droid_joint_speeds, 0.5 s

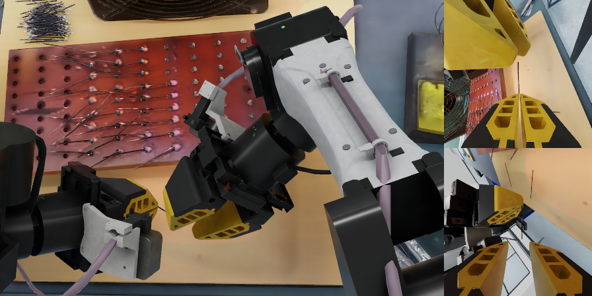R joints 20 119 84 -82 -57 -3, 243 10 109, -52 70 -49, -12 -62 -78, 30. L joints -13 79 32 -8 39 85, 267 61 70, 29 -71 -64, -84 13 -52, 0. Camera 94 -89 864, 29 9 -95, 3 -100 -8

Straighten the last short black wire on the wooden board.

[-0.06, 0.00, 0.06, -0.12, 0.04, -0.08, 0.68, 0.01, 0.01, 0.00, 0.01, 0.02, 0.02, 1.00]
